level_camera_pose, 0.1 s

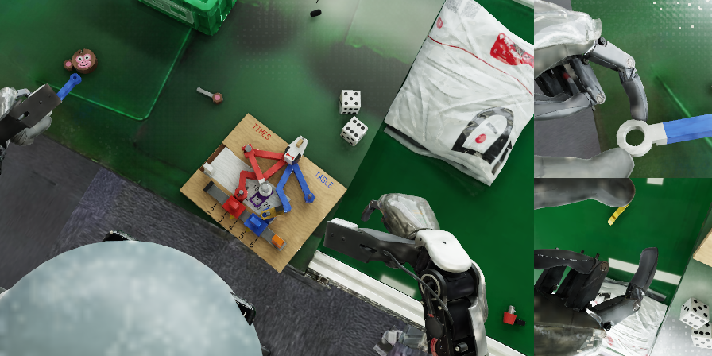R 177 988 180, -29 95 -10, -1 10 99, 37, tips 93 96 104, 39 148 135, 15 103 70, -4 109 76, -20 104 68. L -467 1091 453, 46 87 20, 39 1 -92, 23, tips 93 -108 96, 40 -139 132, 15 -102 70, -3 -112 70, -17 -107 70. Camera 1157, 0 96 27, 100 0 0
R544747295471595490499510599037t500500500i500500500m500500500r500500500l500500500 L383773363546587520539501408023t500500500i500500500m500500500r500500500l500500500

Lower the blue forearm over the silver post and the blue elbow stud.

R539745299471595491498509600042i500499500 L388772361548585519536500407000
